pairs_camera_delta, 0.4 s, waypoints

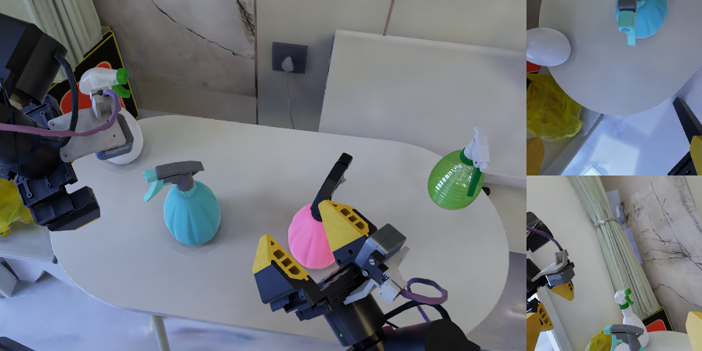R 41 56 579, -51 -85 12, 69 -32 64, 92. L -236 -3 650, 10 24 96, 44 86 -26, 92. Camera 819, 0 -53 -85

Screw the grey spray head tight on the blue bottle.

done
